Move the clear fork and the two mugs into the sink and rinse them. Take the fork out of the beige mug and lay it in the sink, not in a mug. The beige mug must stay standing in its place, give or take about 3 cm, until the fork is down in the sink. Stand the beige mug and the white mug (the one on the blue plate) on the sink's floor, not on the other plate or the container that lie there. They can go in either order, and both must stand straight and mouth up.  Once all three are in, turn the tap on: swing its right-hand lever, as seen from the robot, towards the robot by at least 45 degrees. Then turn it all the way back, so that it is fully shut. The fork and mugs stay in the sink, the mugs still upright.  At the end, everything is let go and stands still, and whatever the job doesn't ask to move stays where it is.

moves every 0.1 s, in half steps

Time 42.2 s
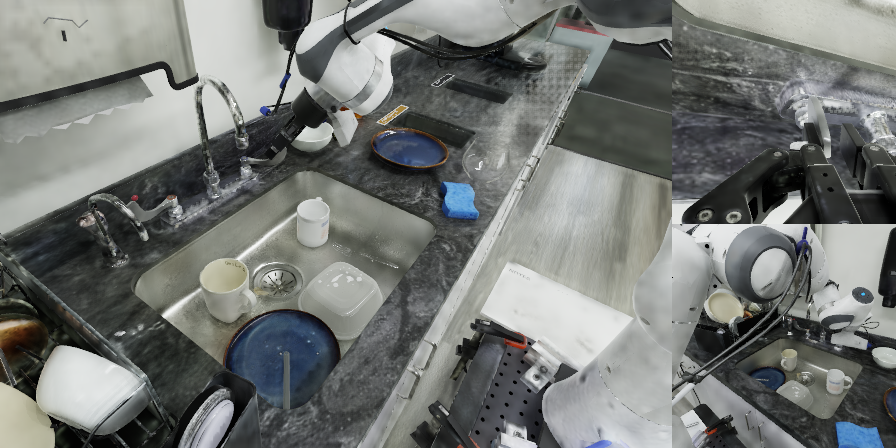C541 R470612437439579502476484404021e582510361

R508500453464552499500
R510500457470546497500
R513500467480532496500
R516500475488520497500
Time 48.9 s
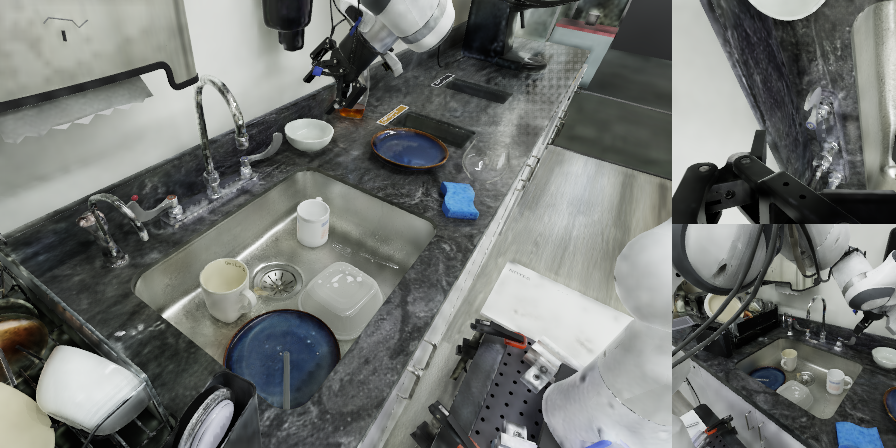C541 R493586453439579505553546429088e600501358

R521508464494500496500
R518506471
R518502475
R518498479
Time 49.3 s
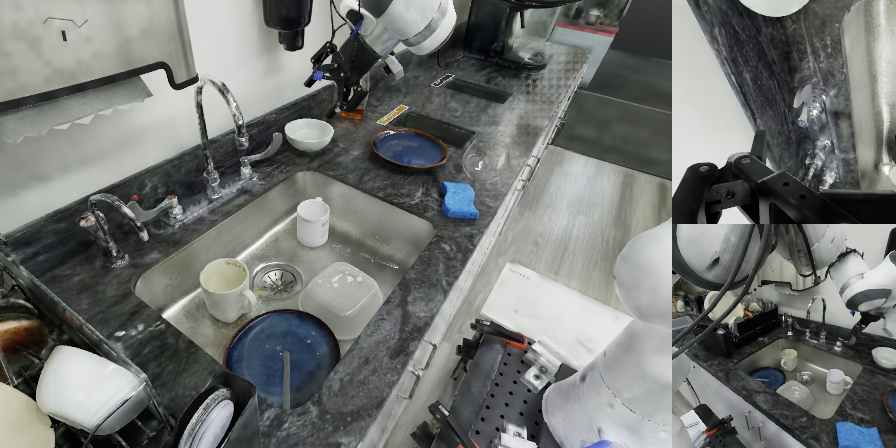C541 R494587451439579504553544428088e600500357

R515496485
R511496491
R504498496
hold
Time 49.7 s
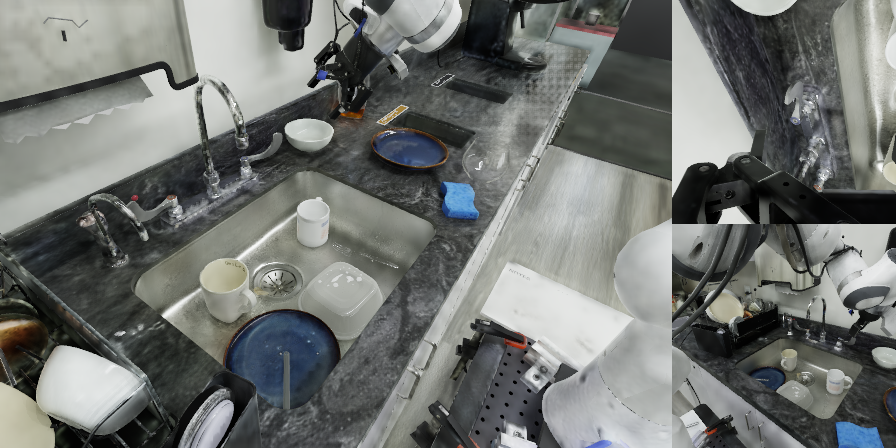C541 R496586449440580504554543428088e600499354

R498502502
R498502504
R498502504
R498502504
R498502504
R496502504
R496502504
R496502504
R496502504
R496500504
R496500504
R496498504
